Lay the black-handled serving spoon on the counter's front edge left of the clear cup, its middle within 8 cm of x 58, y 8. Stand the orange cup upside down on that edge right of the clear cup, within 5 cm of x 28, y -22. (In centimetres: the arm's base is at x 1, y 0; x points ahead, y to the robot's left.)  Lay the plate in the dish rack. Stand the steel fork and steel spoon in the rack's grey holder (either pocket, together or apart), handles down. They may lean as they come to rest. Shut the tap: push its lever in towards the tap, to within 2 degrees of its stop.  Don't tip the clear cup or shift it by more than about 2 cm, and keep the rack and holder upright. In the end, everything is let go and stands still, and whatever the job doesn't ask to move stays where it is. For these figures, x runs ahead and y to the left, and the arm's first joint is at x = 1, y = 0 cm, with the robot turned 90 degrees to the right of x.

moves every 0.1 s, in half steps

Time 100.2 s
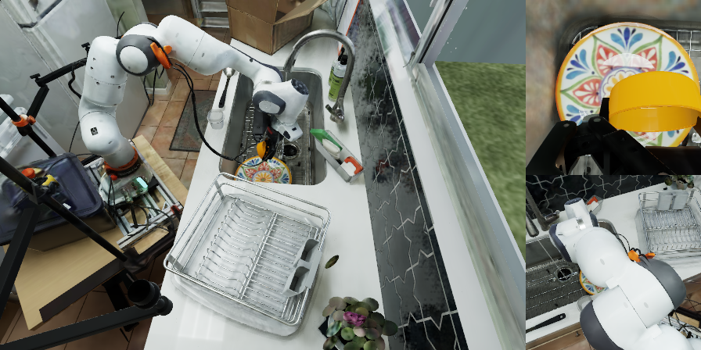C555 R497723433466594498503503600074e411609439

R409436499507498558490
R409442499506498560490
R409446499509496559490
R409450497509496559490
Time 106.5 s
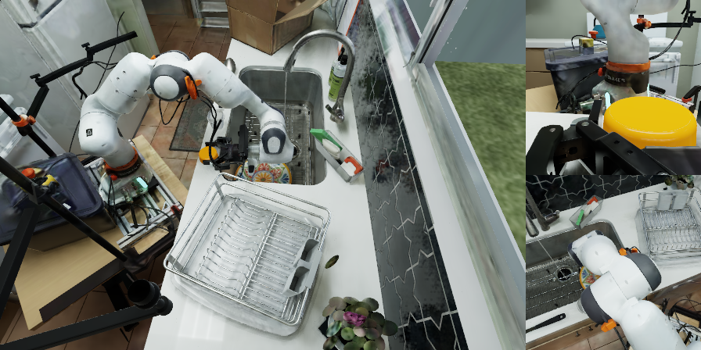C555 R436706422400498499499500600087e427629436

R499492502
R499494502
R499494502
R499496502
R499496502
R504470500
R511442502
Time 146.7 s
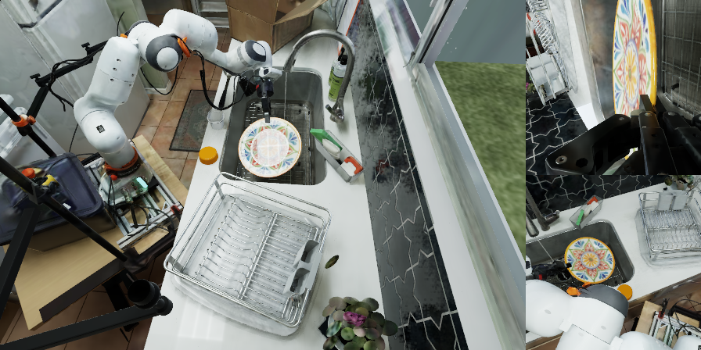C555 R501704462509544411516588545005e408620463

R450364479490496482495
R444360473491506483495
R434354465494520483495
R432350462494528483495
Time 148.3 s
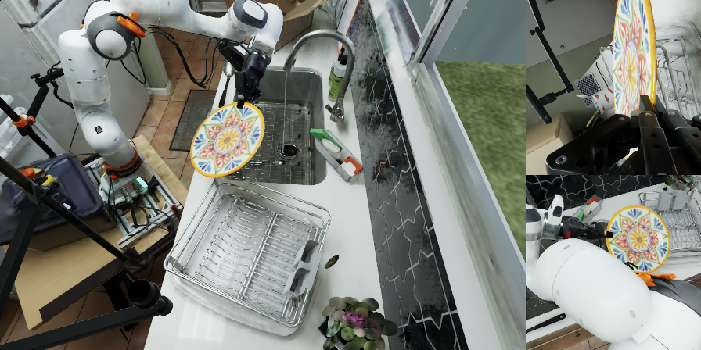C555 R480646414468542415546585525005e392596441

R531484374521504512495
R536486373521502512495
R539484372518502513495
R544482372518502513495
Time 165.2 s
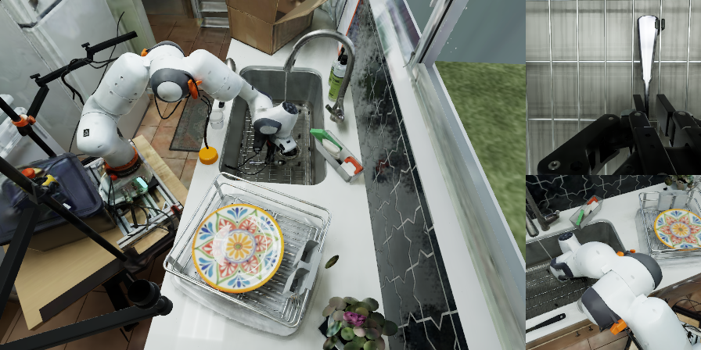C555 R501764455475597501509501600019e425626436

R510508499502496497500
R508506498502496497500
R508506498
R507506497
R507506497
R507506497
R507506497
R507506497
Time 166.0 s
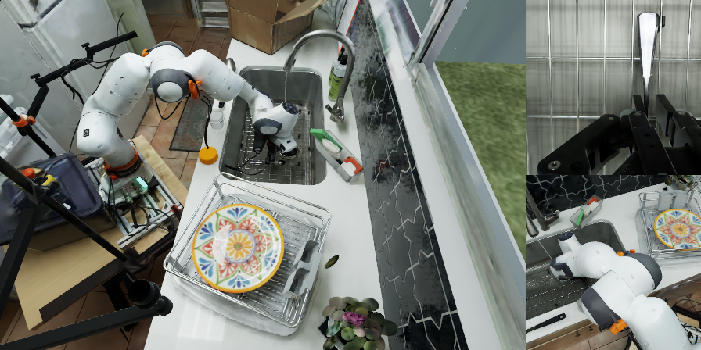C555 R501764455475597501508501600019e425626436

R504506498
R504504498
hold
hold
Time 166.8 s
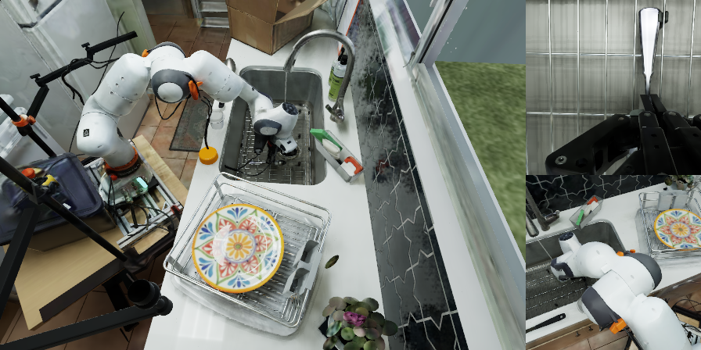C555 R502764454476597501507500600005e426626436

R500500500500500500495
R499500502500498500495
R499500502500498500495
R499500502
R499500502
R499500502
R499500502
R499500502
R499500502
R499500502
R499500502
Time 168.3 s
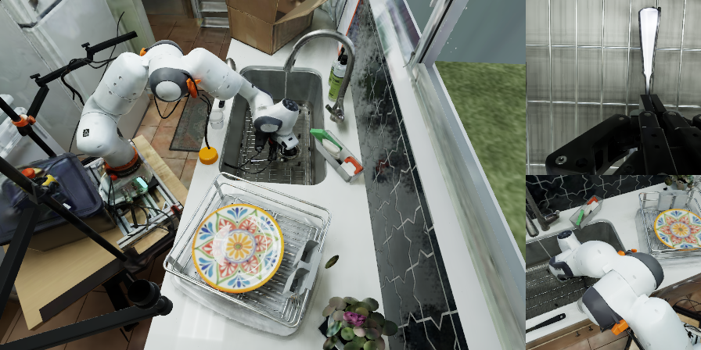C555 R504759455479598502506500600005e423623435

R454342463482522487495
R433332453475528483495
R420328447472532481495
R415330447472534476495
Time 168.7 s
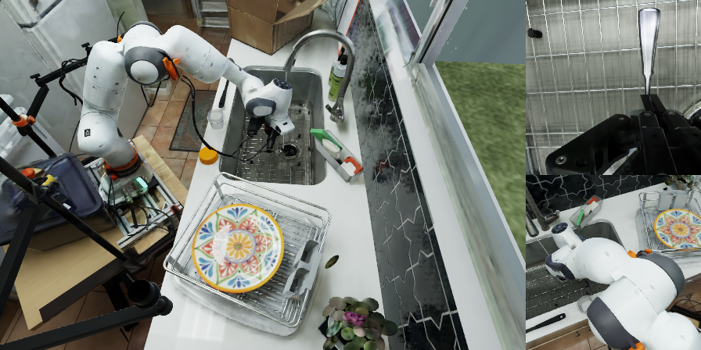C555 R502737450488599493518509598005e411608435

R418334446473536475495
R423340442474536473495
R430344437474538473495
R436346436474538473495
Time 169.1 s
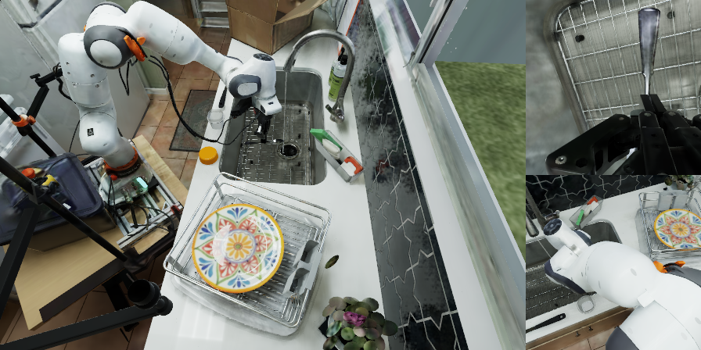C555 R497714443501598480534519592005e393595433

R442348433474538473495
R449348433474538473495
R456350429476540474495
R464352427476540474495
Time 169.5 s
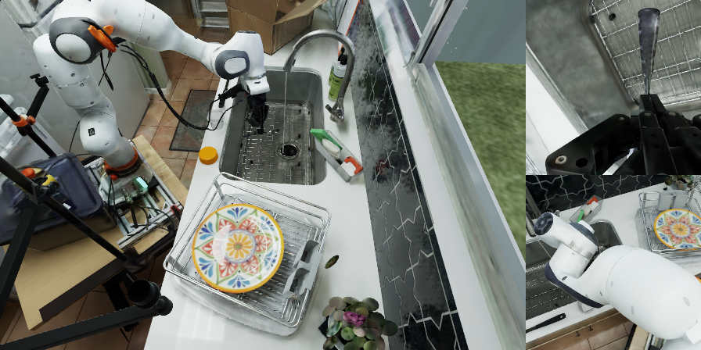C555 R495691435511593465552524582005e379588428

R472358423476540474495
R478362419476538474495
R487372413476536474495
R494382408478536475495
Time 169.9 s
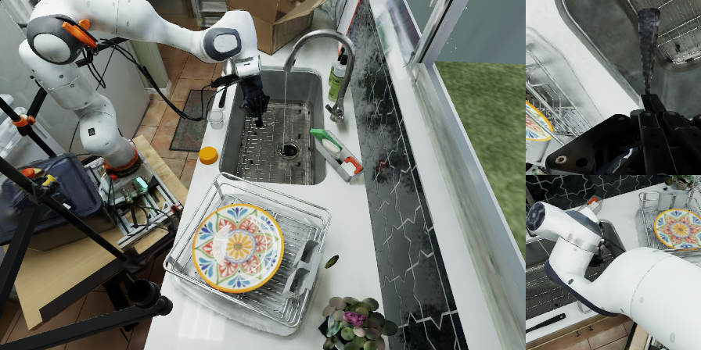C555 R494671423518586452568525569005e370586425

R501396398478534478495
R506408389480534479495
R512422379482532480495
R516434372484530481495
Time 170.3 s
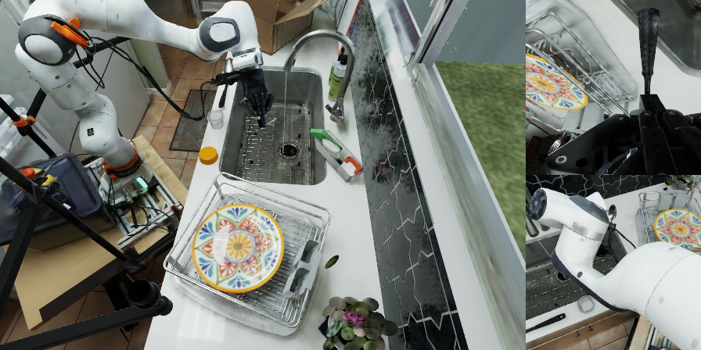C555 R498658408521577440579522557005e368585423

R519448362484528484495
R524458358486526485495
R532470353488524486495
R542478352488522486495
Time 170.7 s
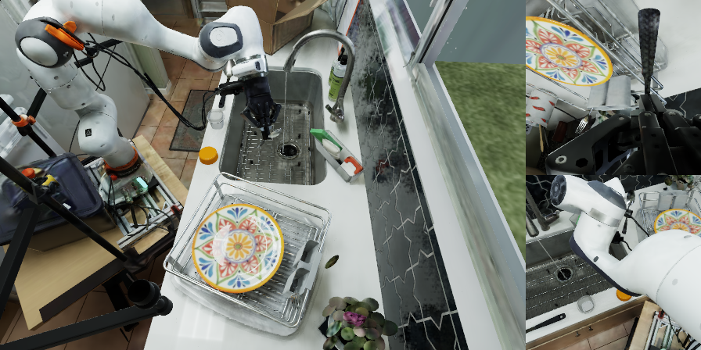C555 R501651387520571432587520546005e370586422

R549484352488520486495
R553486350488520486495
R554484351489518484495
R555482349489518484495
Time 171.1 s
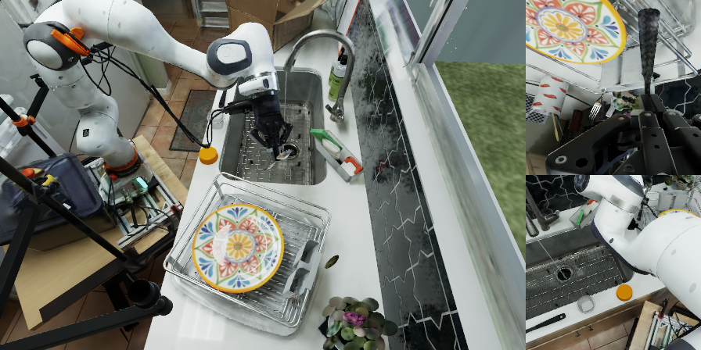C555 R507649364519565426591516537005e377587420

R555480349487518483495
R555480349487520483495
R555480349486520485495
R558478348486520485495
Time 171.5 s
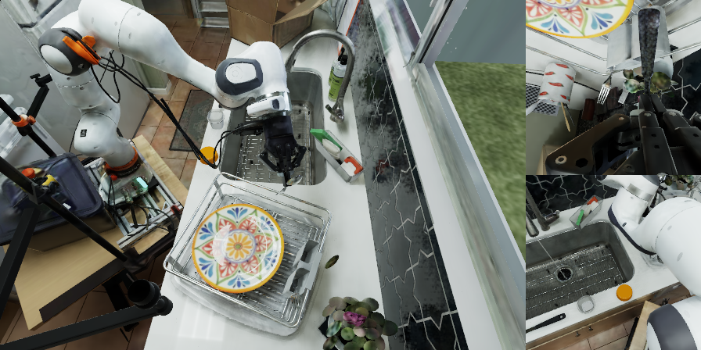C555 R514647342517559421595512529005e387591418

R558478353486518485495
R557476357486518485495
R552478370486516485495
R550478381488514486495
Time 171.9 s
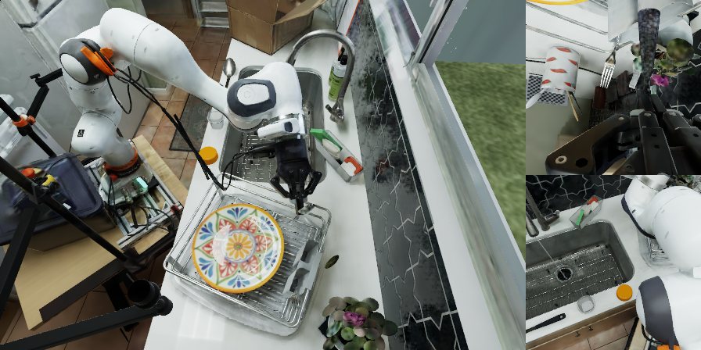C555 R520645322514553416597508521005e398597414

R544480398489512487495
R539480411491512488495
R533488429496510488495
R530494441497510489495
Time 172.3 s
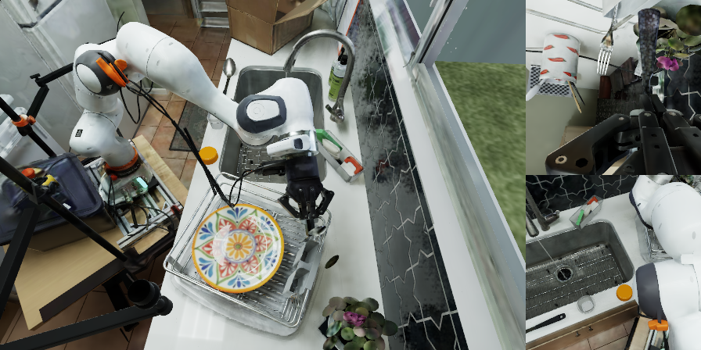C555 R524644309512548413598505517005e406603411

R524508461499506490495
R517518475500506493495
R510526487501504494495
R507528492501504494495
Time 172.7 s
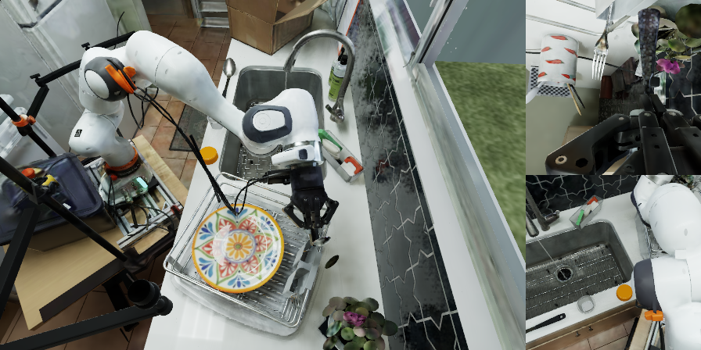C555 R527648306511547412599504515005e410606409

R503516495501502494495
R500504493501502494495
R497494493
R496490495
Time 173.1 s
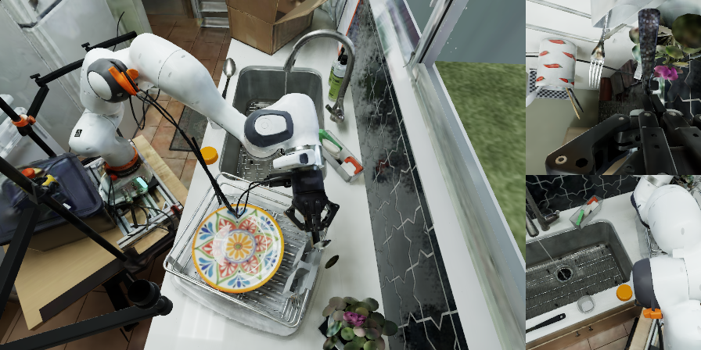C555 R527651306512547413599504515005e411607409

R496490495
R495490497
R495492497
R496494502
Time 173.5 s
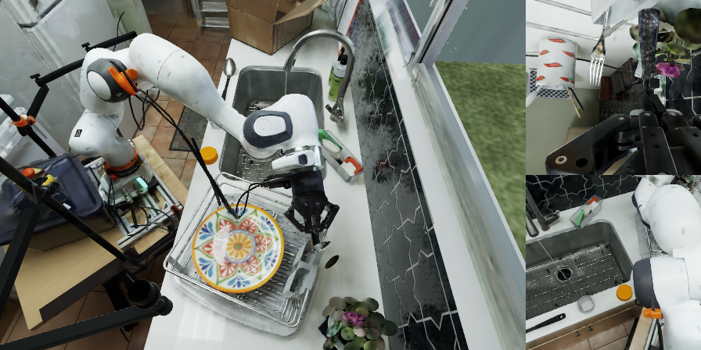C555 R527650305512547412599502515005e411607409

R497496505
R499496506
R497496505
R497496505
R497496505
R497506505
R497514505
R498526508
R497536510
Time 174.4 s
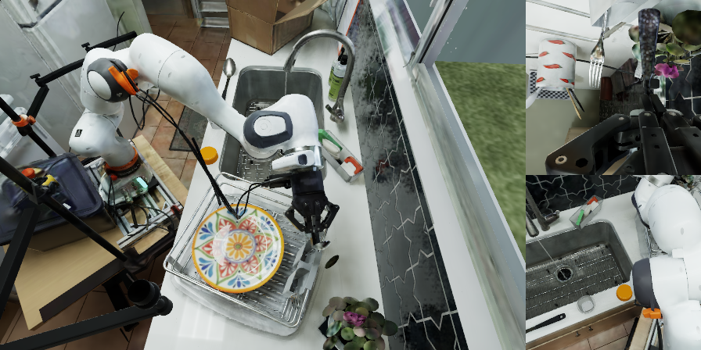C555 R527651305512547412599501514005e411607409

R496542511
R493544512
R492548514
R492550514
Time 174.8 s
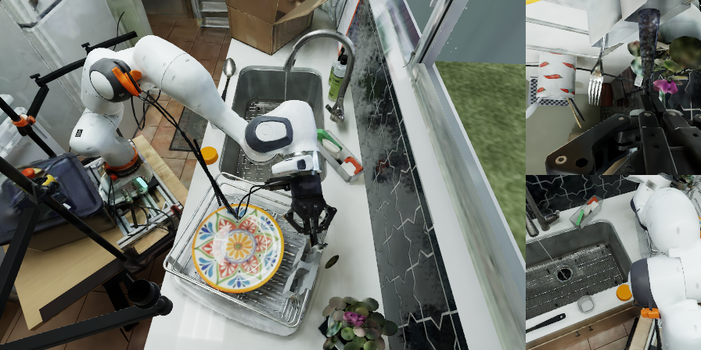C555 R527658307512548413599501514005e412608410

R491554515
R492550514
R491540511
R492532509
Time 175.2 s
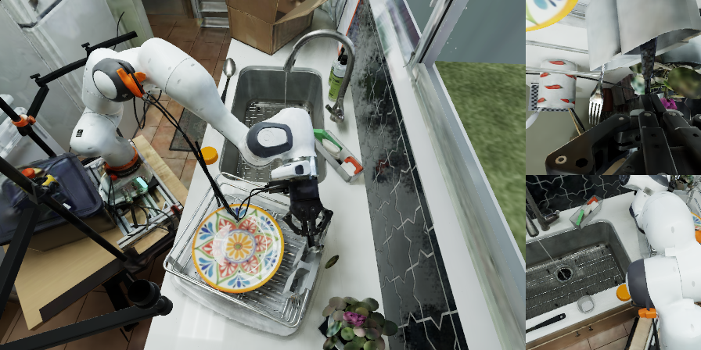C555 R527665309512549413599501514005e413609411

R491526507
R491522507
R492518505
R492516505
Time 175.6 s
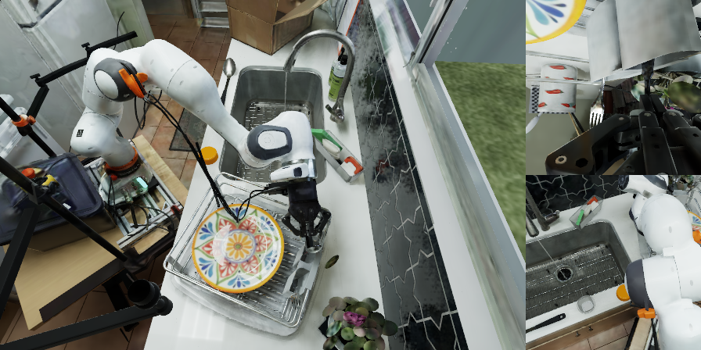C555 R527669310512549413599501514005e413609412

R492516505
R494516506
R495516504
R495512501
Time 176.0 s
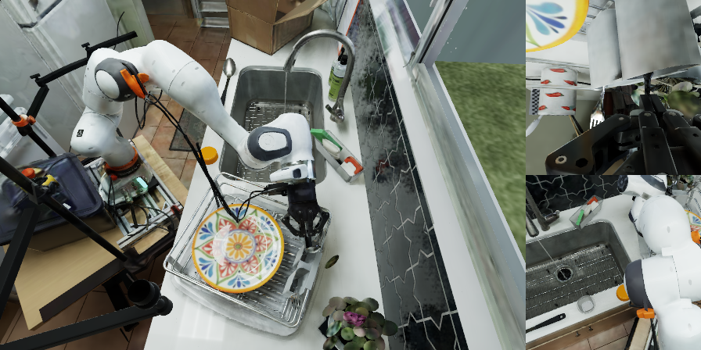C555 R526671311512549413599501514005e413609412

R496506500
R496502500
R496500500
R496498500
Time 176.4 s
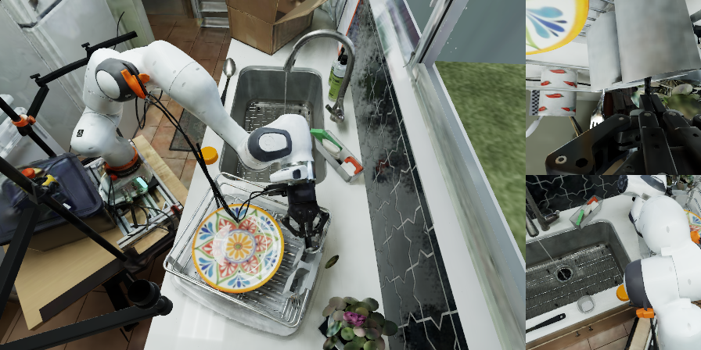C555 R526672311512549413599501514005e414609412

R496498500
R496500500
R496500500
R496500500
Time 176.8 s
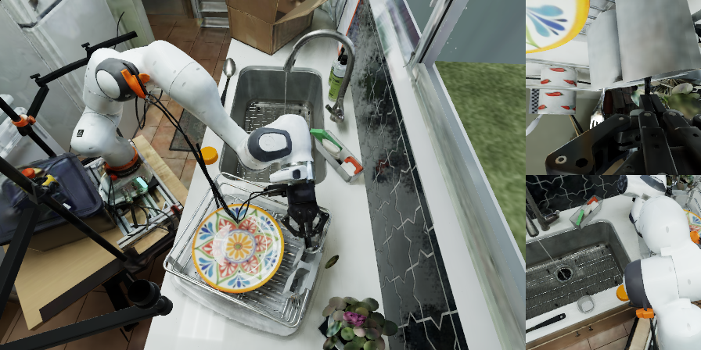C555 R526672311512548413599501514005e414609412

R495500501
R496498502499500502531
R496498502500500500531
R499498502500500500529
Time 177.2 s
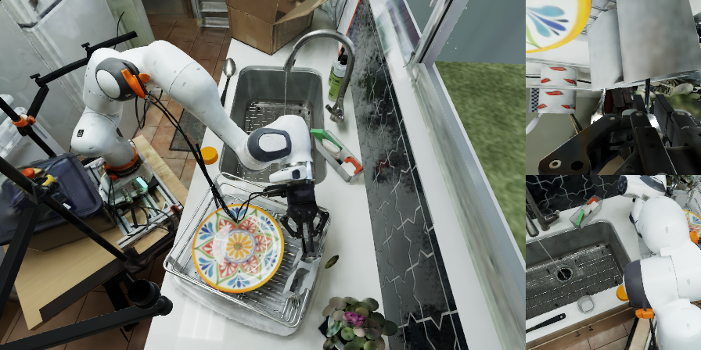C555 R526672311512547413599501514022e414609412

R497498501500500500519
R497498501500500500509
hold
hold
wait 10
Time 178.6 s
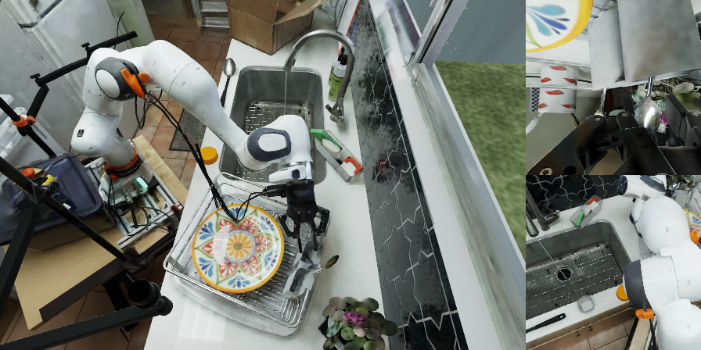C555 R526672311512547413599501514036e413609412

hold
R496486526
R494474550
R491456567
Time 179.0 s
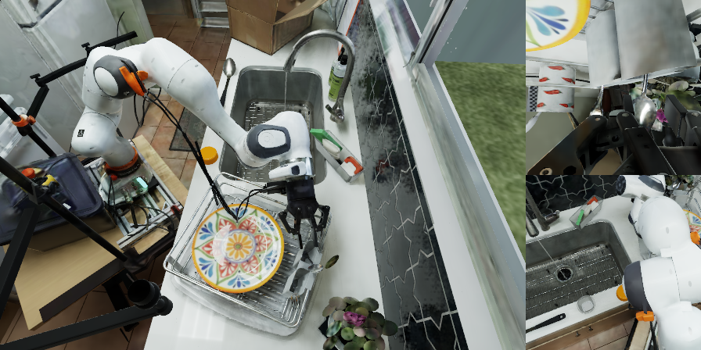C555 R527670314513547413599501516036e412607414

R484444574
R478436564
R476436551
R477440538500504504500
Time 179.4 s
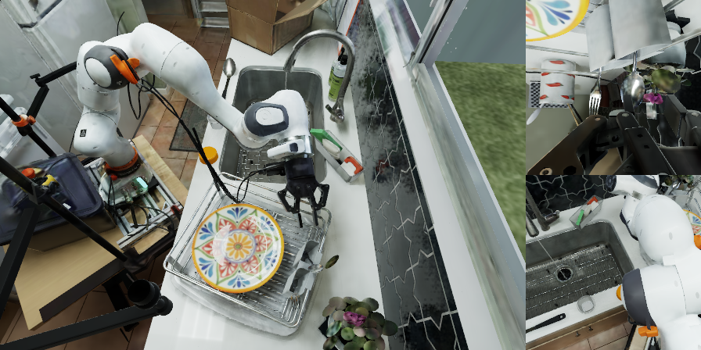C555 R526661324514547413599499516036e407603417

R479446532499504506500
R482454526500504507500
R485458526500504507500
R486464524500504507500
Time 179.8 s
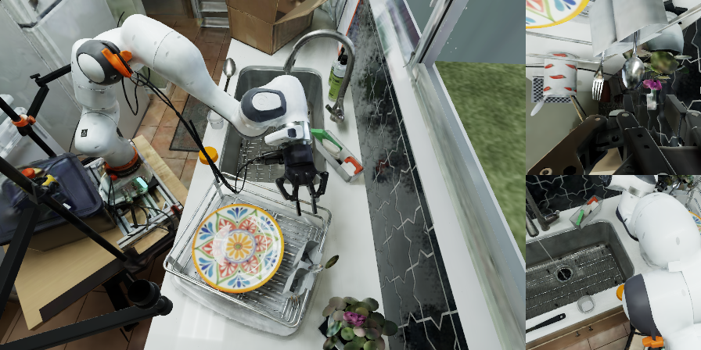C555 R525653328514546413599499515036e403600419

R487468522500504507500
R488480516500504507500
R489490510500502507500
R491496504500502507500
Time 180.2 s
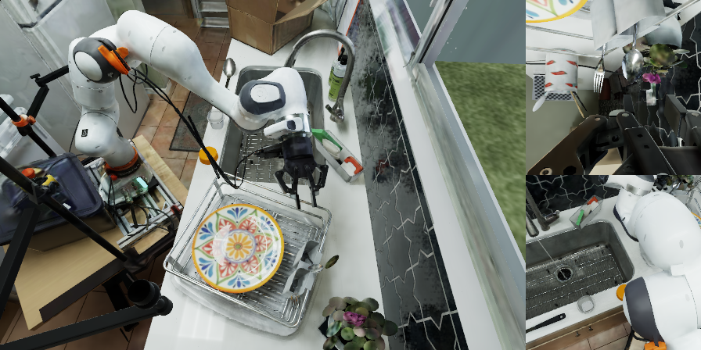C555 R524650330514546412599499515036e402599419

R492500502500504507500
R492500502500504507500
R492498502500504507500
R493498503501502505500
R493498503501502505500
R493498503501502505500
R493500503501502505500
R495500501500502507500
R495500501501504505500
R495500501501504505500
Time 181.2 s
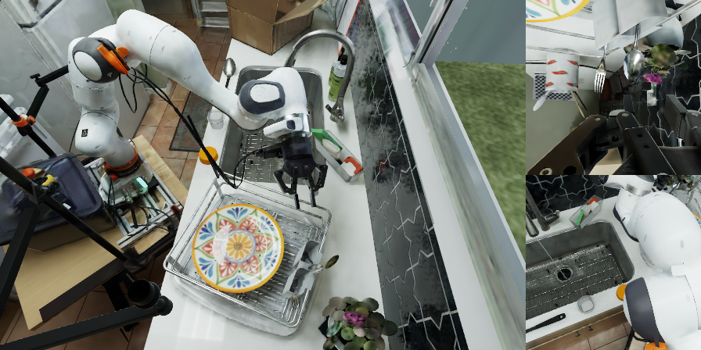C555 R524650331514546412599500515036e402599419

R495500501
R497500501
hold
hold
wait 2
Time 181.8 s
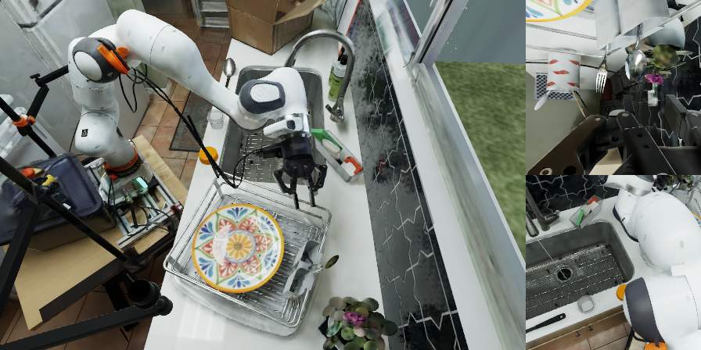C555 R523650331513546412599501515036e402599419

hold
hold
hold
R502500497
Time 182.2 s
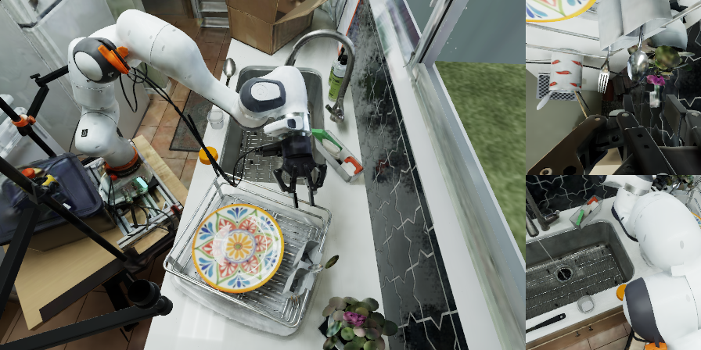C555 R523650331511547412599502514036e402599419

R502500497
R504502498
R503502499
R503504499
R503504499
R503504499
R503504499
R503504499
R503504499
R503504499
R504504498
R504502498
hold
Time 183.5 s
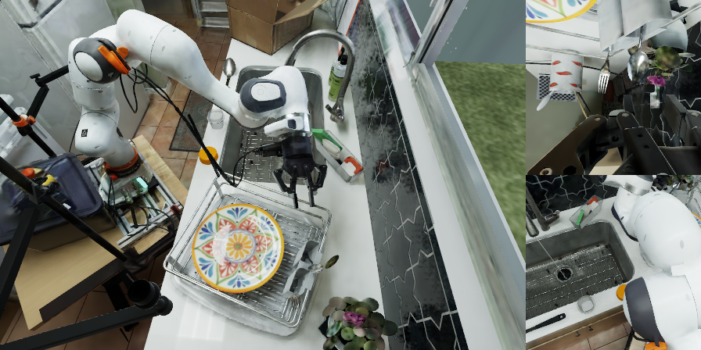C555 R523650331511547413599502514036e402599419

hold
hold
hold
hold
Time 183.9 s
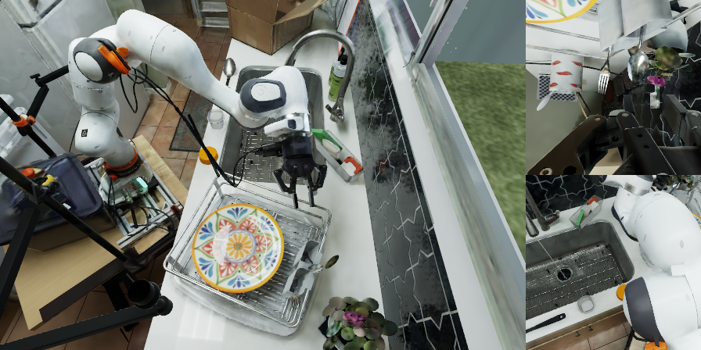C555 R523650331511547413599502514036e402599419

done
